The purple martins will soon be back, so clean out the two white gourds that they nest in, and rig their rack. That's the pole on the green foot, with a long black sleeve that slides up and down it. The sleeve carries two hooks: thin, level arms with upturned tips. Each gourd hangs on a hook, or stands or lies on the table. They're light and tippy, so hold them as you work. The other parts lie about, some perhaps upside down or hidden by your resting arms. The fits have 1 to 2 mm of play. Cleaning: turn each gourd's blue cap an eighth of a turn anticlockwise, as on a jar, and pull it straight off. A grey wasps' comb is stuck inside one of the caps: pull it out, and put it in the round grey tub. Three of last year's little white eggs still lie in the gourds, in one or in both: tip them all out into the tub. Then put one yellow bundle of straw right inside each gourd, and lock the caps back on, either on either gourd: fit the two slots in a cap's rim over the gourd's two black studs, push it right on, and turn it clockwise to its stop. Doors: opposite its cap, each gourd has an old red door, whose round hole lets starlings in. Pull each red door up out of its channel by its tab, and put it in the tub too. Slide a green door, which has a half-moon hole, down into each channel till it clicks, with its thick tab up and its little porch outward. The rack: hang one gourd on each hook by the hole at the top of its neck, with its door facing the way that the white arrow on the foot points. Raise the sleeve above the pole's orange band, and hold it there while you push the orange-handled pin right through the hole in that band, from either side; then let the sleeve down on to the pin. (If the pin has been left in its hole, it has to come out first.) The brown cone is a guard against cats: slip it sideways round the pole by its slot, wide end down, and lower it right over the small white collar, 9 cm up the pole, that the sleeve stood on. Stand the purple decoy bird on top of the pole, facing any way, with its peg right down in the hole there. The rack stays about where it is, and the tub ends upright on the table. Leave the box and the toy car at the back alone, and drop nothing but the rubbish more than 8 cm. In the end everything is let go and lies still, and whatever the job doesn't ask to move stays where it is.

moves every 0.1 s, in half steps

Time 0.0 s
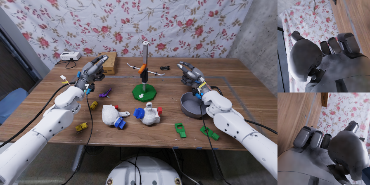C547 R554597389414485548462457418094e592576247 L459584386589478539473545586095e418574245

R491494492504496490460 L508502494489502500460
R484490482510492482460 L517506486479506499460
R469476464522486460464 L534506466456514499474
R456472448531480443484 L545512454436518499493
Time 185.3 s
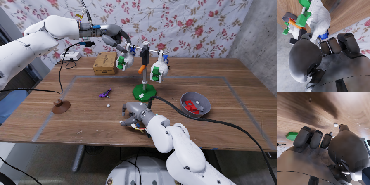C547 R481626324452588504495502400034e579585224 L486570385559578479536498593020e420537288

L514506494488500477490
L513506496487500476490
L514506497487500479490
L517504497490500482490
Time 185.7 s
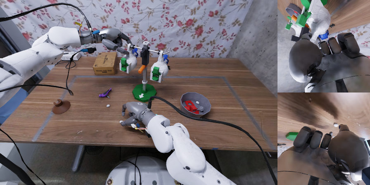C547 R481626324452588504495502400034e579585224 L488571384570566474536500593020e427536291

L513502498496500490490e526496511
L500500500500500500490
L500500500500500500490
hold
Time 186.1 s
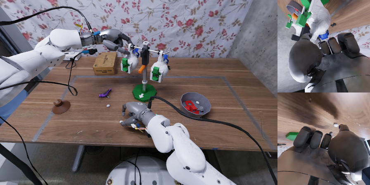C547 R481626324452588504495502400034e579585224 L488571384572564473535500594020e430535293

hold
hold
hold
R497504500500500500492
R493510501500500500492
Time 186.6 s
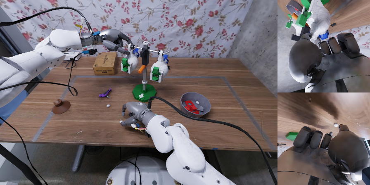C547 R481627324452588504495502400031e579585224 L488571384572564473535500594020e430535292

R490512499
R489512497
R487512499
R492510500
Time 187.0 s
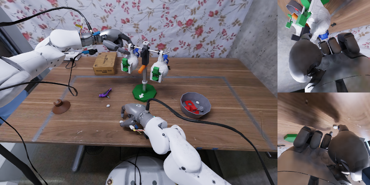C547 R479629324452588504495502400029e578585224 L489571384572564473535500594020e430535292

R492510500
R492510500
R490512499
R490510499
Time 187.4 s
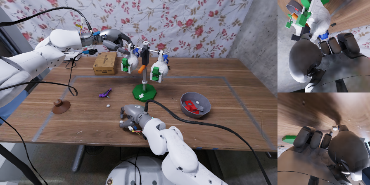C547 R478631324453588504495502400029e577585224 L489571384572564473535500594020e430535292

R492508500
R493506499
R493506499
R496504499
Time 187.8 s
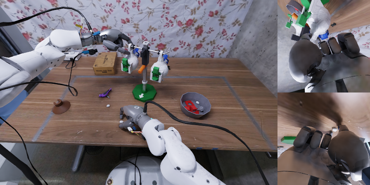C547 R477633324452588504495502400029e576585224 L489571384572564473535500594020e430535292

R496502499
hold
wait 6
R500502497500498500478
R501502499500498500478
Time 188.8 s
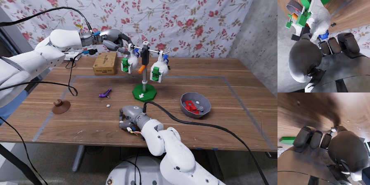C547 R476633324452588504496502400011e576585224 L489571384572564473535500594020e430535292

R503500503501500501494
hold
hold
hold
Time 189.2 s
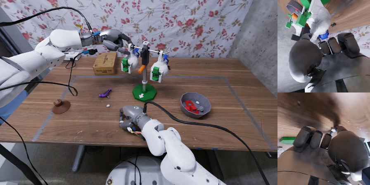C547 R477633324452587504496502400010e576585224 L489571384572564473535500594020e430535292

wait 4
R500492500 L500500500500500500528
R501486499 L500500500500500500528
R501470499 L499500501501500501519
R501458501 L496500501
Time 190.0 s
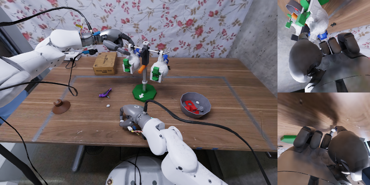C547 R477630324452588504496502400010e578585224 L489571384572564473535499594041e430535293

R528454508501496499500 L485500507504500510500
R557456516503494497500 L476498513507500515500
R599464533504492493500 L462492519512500523500
R622472538506490491500 L454490525514500525500
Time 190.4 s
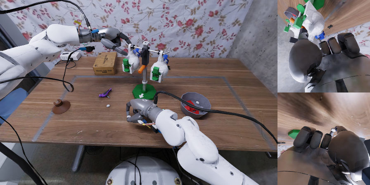C547 R489623326453588501501502400010e587582226 L484572386564573477536499593041e427533292

R639476544507490490500 L449502517512494520500
R589486529504494493500 L460510500507490510500
R588488525504494493500 L446540478507482510500e377570402
R601484523503488494500 L426580450506470506500
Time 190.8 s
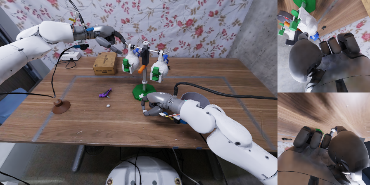C547 R508619331456590500509504400010e602575228 L476573388561578489525493596042e413538282

R639480541506490489500 L409610433504458501500
R643482542506492489500 L406628419500456500500
R640484540506490489500 L414630413499458499500
R640486540506490489500 L416624417500458497500
